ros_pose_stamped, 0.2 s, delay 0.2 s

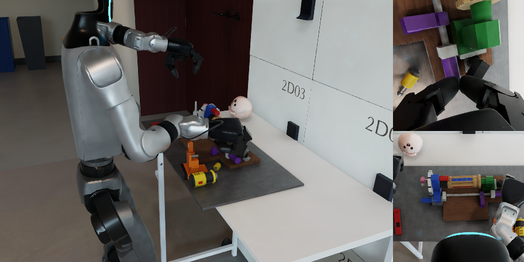R 349 -120 54, 37 11 -92, 92 -14 36, 0, tips -13 84 122, -12 91 121, -50 44 59. L 321 213 199, 16 -4 -99, 95 -25 17, 51, tips 13 53 125, 14 112 132, 46 41 54. Camera -90 -920 514, 34 85 -40, 93 -37 1
right_pose: {position: {x: 0.3487, y: -0.1205, z: 0.0537}, orientation: {x: 0.734, y: 0.650, z: 0.179, w: 0.086}}
right_gripper: {position: 0.0000}
right_thumb: {thumb_x: -0.0127, thumb_y: 0.0835, thumb_z: 0.1218}
right_index: {index_x: -0.0122, index_y: 0.0914, index_z: 0.1207}
right_middle: {middle_x: -0.0502, middle_y: 0.0439, middle_z: 0.0586}
left_pose: {position: {x: 0.3208, y: 0.2134, z: 0.1992}, orientation: {x: 0.789, y: 0.609, z: 0.050, w: 0.066}}
left_gripper: {position: 0.0507}
left_thumb: {thumb_x: 0.0126, thumb_y: 0.0528, thumb_z: 0.1250}
left_index: {index_x: 0.0140, index_y: 0.1124, index_z: 0.1319}
left_middle: {middle_x: 0.0460, middle_y: 0.0405, middle_z: 0.0542}

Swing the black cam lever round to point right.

right_pose: {position: {x: 0.3584, y: -0.1350, z: 0.0522}, orientation: {x: 0.737, y: 0.646, z: 0.179, w: 0.081}}
right_thumb: {thumb_x: -0.0127, thumb_y: 0.0836, thumb_z: 0.1217}
right_middle: {middle_x: -0.0502, middle_y: 0.0439, middle_z: 0.0584}
left_pose: {position: {x: 0.3208, y: 0.2134, z: 0.1991}, orientation: {x: 0.789, y: 0.609, z: 0.050, w: 0.066}}
left_gripper: {position: 0.0558}
left_middle: {middle_x: 0.0460, middle_y: 0.0405, middle_z: 0.0541}
